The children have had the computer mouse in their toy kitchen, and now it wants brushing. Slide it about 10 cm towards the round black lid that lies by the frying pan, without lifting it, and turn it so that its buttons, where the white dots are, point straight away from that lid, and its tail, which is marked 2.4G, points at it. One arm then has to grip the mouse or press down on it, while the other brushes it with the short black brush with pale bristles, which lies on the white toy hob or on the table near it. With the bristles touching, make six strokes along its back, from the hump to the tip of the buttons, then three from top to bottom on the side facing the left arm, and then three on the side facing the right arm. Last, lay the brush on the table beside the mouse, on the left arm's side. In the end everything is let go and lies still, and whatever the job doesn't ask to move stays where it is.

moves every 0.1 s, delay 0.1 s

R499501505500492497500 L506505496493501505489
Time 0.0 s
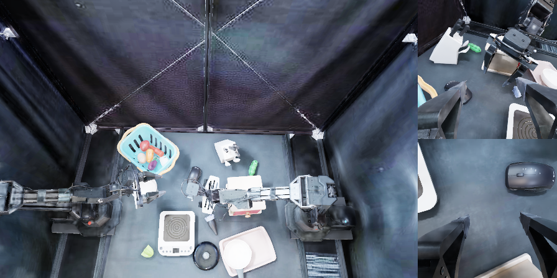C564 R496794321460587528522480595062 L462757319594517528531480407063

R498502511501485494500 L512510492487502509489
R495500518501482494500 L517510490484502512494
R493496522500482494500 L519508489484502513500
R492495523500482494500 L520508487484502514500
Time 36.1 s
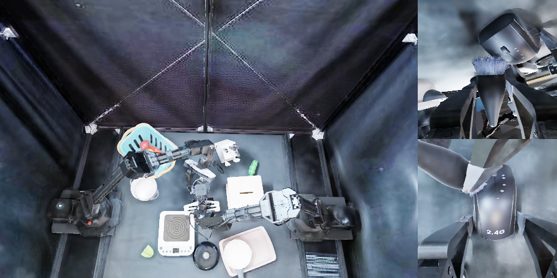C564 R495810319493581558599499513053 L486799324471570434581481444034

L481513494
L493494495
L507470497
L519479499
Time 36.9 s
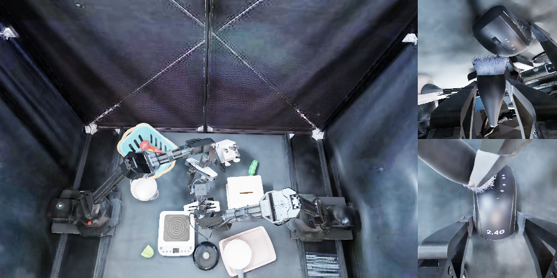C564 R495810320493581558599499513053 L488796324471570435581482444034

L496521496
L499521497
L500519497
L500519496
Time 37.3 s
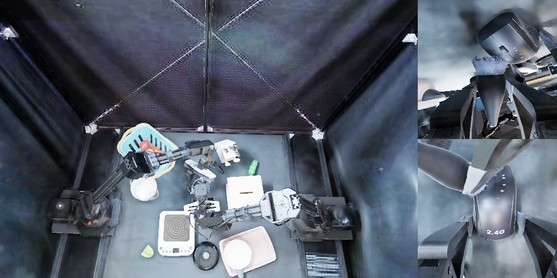C564 R495810319493581558599499513053 L486799324471570435580481444034

L501519497
L497517496
L494517495
L492515495
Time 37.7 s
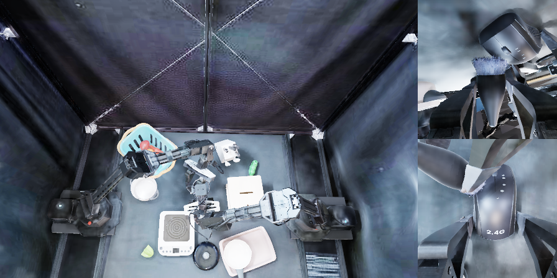C564 R495810319493581558599499513053 L486800324471570434581481444034

L493511494
L494504495
L493500496
L494501496
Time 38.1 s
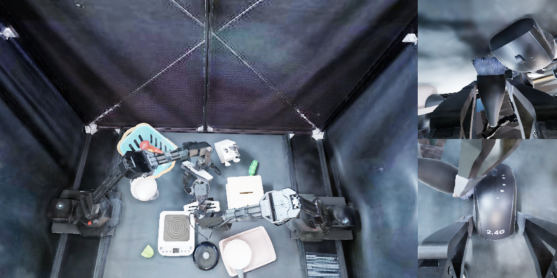C564 R495810319493581558599500513053 L483803323470570435581482444034

L496502497
L499502497
L499502498
L500502498
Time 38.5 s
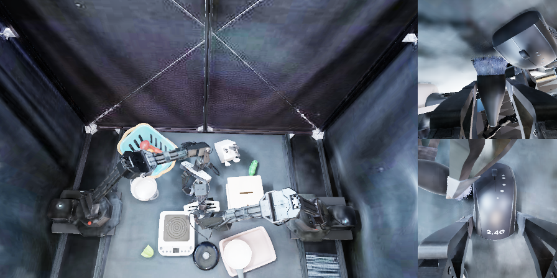C564 R495810319493581558599500513053 L482803323470570435581482444034

L500502498
L500502498
L499502499
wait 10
L503490500500492503490
L506479501500484506490
L511474503501479507490
L513473507501478507490
L516478507500478507490
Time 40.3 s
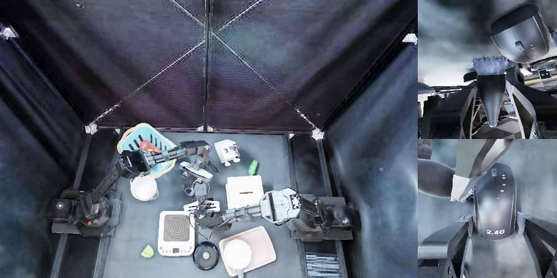C564 R495810319493581558599500513053 L484798322476568431590490458034

L519481507500478506490
L523485507501477506490
L524488507501477506490
L525491508501477506490
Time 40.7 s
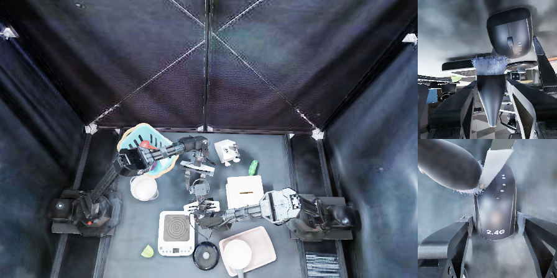C564 R495810319493581558599500513053 L490795324487565425599501484034

L526493508502477505490
L526496508502477506490
L526497508501477506490
L525498506501477506490
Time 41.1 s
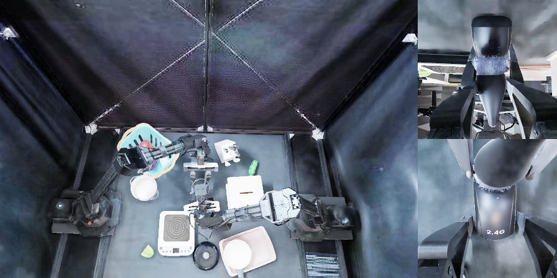C564 R495810319493581558599500513053 L498795326501566425599510511034

L524499507500477506490
L522500505500477507490
L519499503500477507490
L517496501501477507490
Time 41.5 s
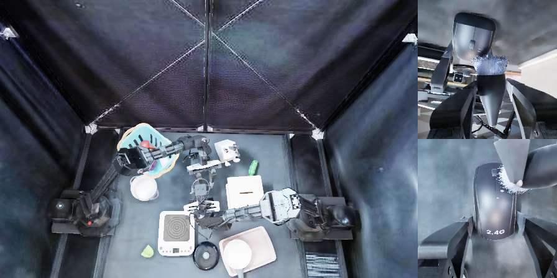C564 R495810319493581558599500513053 L505797328515567427591519536034

L515494499501477507490
L500499497500485504490
L486506496500494501490
L491512499
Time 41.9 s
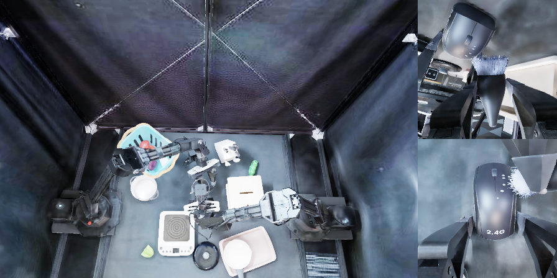C564 R495810319493581558599500513053 L507799328525569432579526555034

L503513502
L504518503
L504521502
L501519502
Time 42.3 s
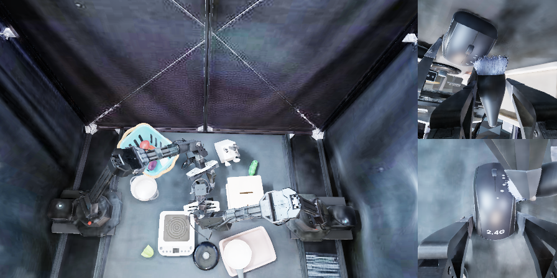C564 R495810319492581558599500513053 L508801328527569433579524556034

L499514502
L506507501
L515501502
L507484501
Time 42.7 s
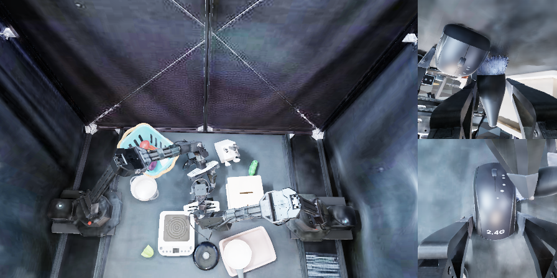C564 R495810319492581558599500513053 L509804328527569433579524556034

L496468499
L487477499
L482492499
L492509502
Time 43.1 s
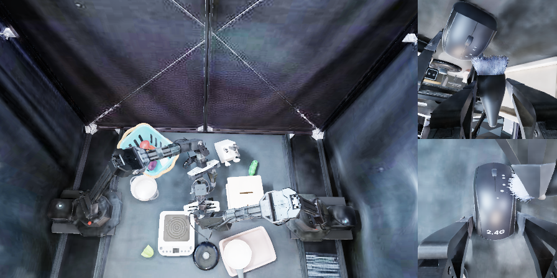C564 R495810319493581558599500513053 L507799327525569432580526555034

L503514505
L504518505
L504522504
L501518503
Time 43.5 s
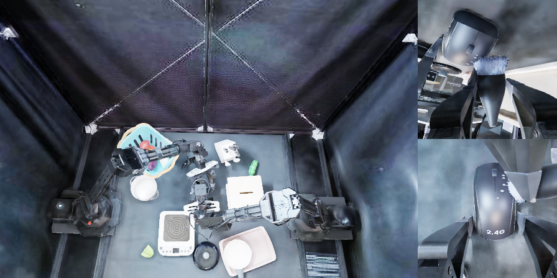C564 R495810319493581558599500513053 L508801327527569432579524556034

L498515503
L506507503
L514502504
L507484502
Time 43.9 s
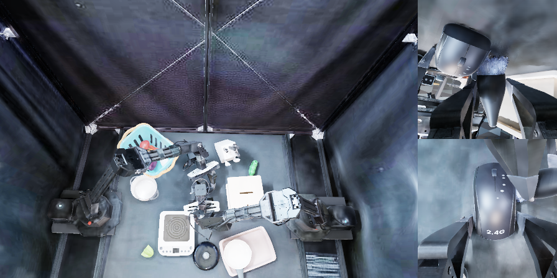C564 R495810319492581558599500513053 L509804328526569433579524556034

L496467501
L487477499
L483492499
L492508501
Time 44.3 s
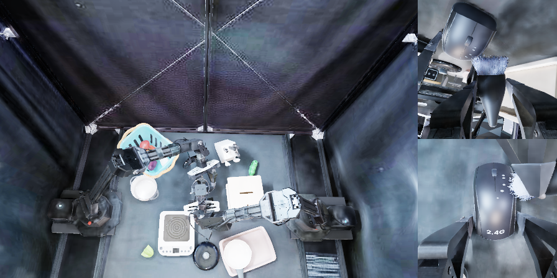C564 R495810319493581558599500513053 L507799327525569432579526555034

L503513505
L503511505
L503515504
L502518504
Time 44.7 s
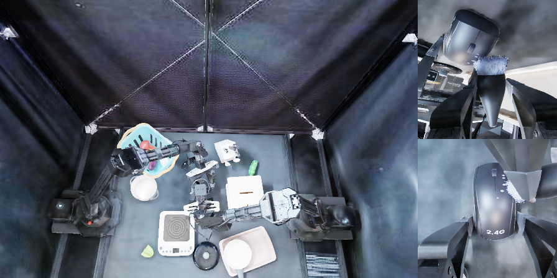C564 R495810319493581558599500513053 L507801327527569432579524556034

L501516503
L499514503
L498511502
L501507503
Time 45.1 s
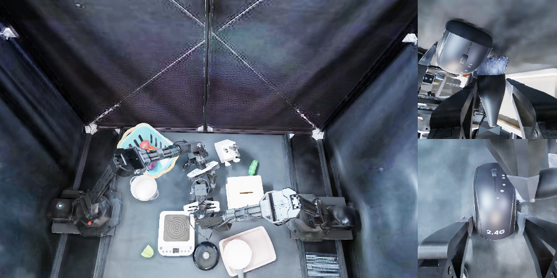C564 R495810319492581558599500513053 L508804327527569433579524556034

L503506503
L506502503
L508501502
L510499502
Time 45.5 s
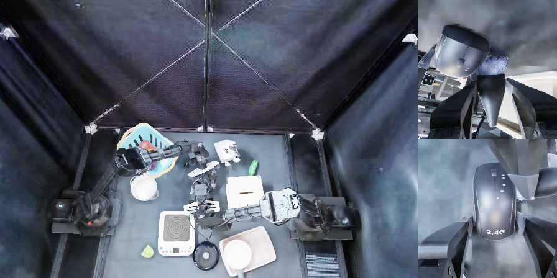C564 R495810319493581558599500513053 L509804328526569433579524556034

L510500501
L507500500
L504501501
L503501501
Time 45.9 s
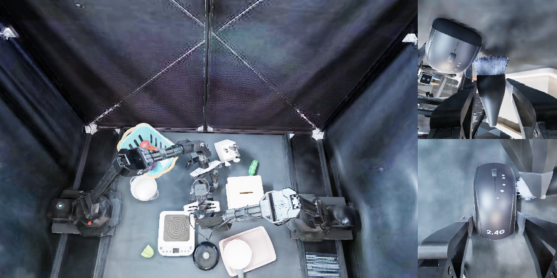C564 R495810319493581558599500513053 L511804329526569433579524556034

L502502501
L502502501
L501502500
hold
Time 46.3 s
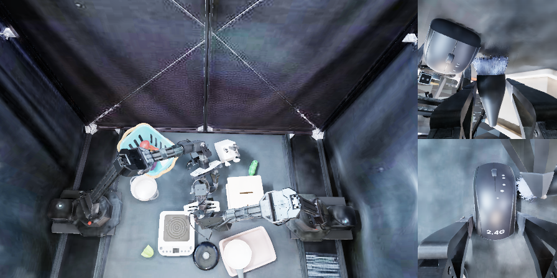C564 R495810319493581558599500513053 L511804329526569433579525556034

hold
hold
hold
R500500500500500500514 L501491508504499504490
R500500500500500500511 L501482517509498507490
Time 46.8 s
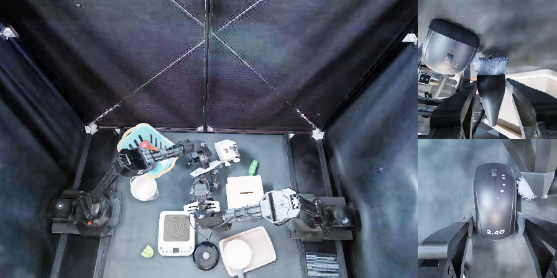C564 R495810319493581558599500513053 L512804329526570433578526557034

R500500500500500500508 L496477520514498509490
L490474520517498510490
L484474516519499510490
L480476512520499510490
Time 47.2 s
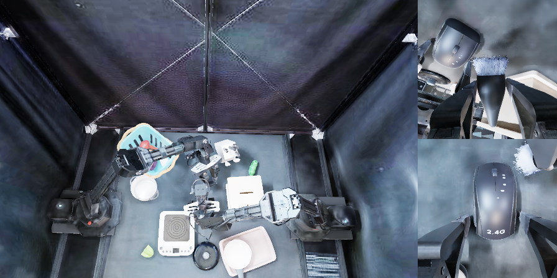C564 R495810319493581558599500513061 L509800336517581444572528563034

R501491497 L473484507520499510490
R501483493 L467489501519499511490
R501469488 L464496498518498511490
R498457483 L464499496518498511490
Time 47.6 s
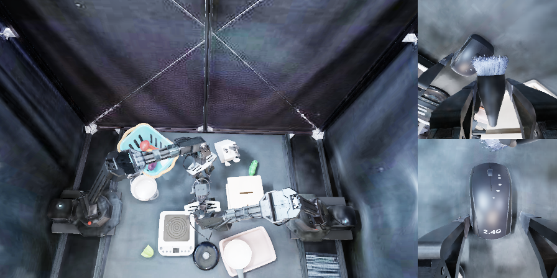C564 R496809319495581558599498512061 L499796337505593463566525571034

R496460483 L473500497513499507490
R501464479 L471503495514500508490
R507466475 L466506494515499510490
R505472479 L474504495512500507490
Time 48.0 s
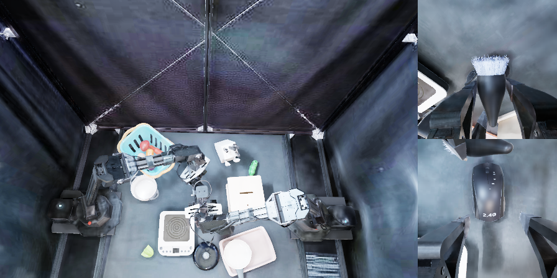C564 R497799314495581559599498512061 L489798336494598479561520576034

R510476475 L477505493512501507490
R517479472 L475508493513500508490
R518479472 L475507493512500508490
R520481469 L477508492512500508490
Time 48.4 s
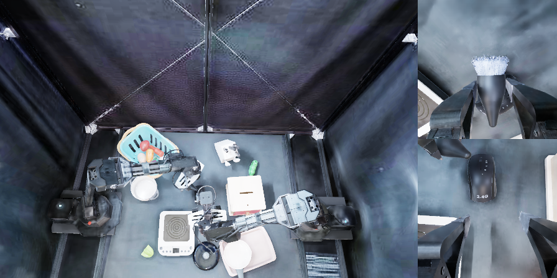C564 R502792306494581558599499512061 L481800333485598492558515580034

R522481469 L477509492513500509490
R521484471 L480508493513500508490
R519484474 L484508492512501508490
R516486477 L487507495511500508490
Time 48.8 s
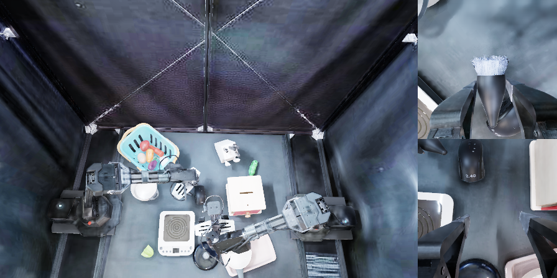C564 R509787296493581558599499513062 L476803329475597505555510583034

R514488481 L488507496510500508490
R512490483 L488510497509501508490
R508492489 L490509499505501506490
R504494494 L494510499506501507490
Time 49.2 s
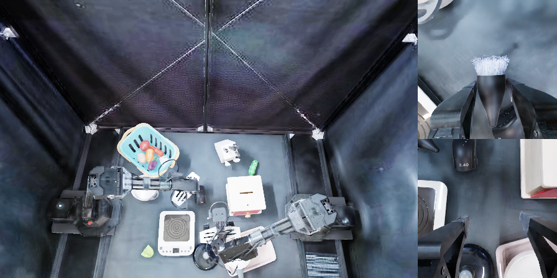C564 R513784290493581558599499513062 L474804327469594515553504585034

R502496498 L495510499508500508490
R501497498 L499509498509500508490
R501496498 L501508497509501508490
R501496498 L500506499506501505490
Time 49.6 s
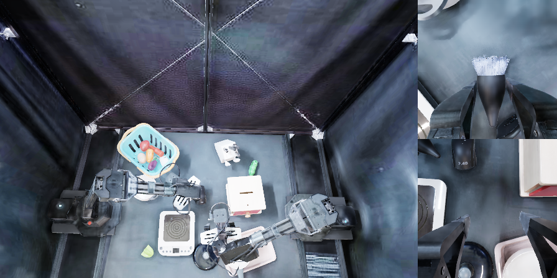C564 R514784290493581558599499513062 L473807326462590521551502586034

R501497498 L498506502503502503490
R501498498 L498507503
L498508504
L497506503
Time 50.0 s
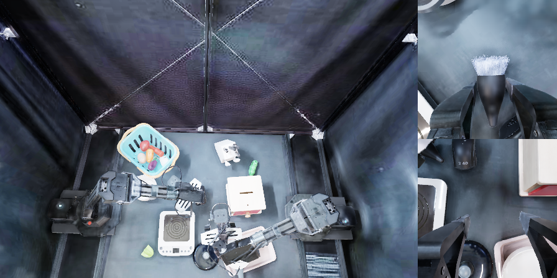C564 R514783289493581558599500513062 L474809325460588524551500586034

L497504504
L497503504
L497502504
L497502503
L497502504
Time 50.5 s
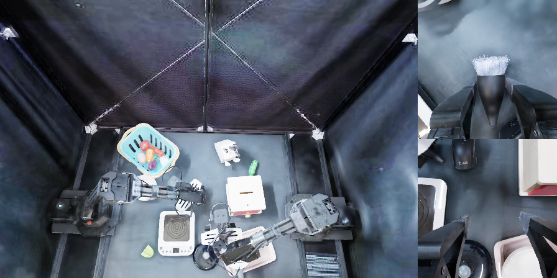C564 R514783289493581558599500513062 L474809325460588524552500586034

L496502502
L497502502
L497501501
L498501500
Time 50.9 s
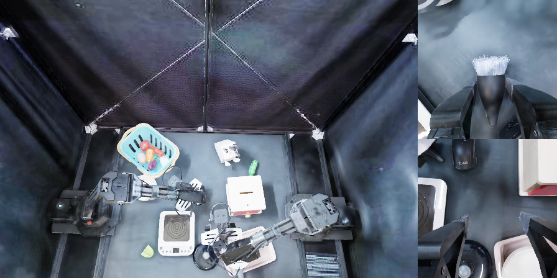C564 R514783289493581558599500513062 L473810326459588525552500585034

hold
hold
hold
L499500500500500500517
L500500500500500500517
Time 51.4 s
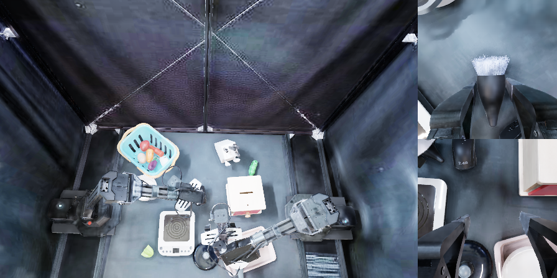C564 R514783289493581558599500513062 L473810326459588525552500585035

L501499500500499500513
hold
hold
hold
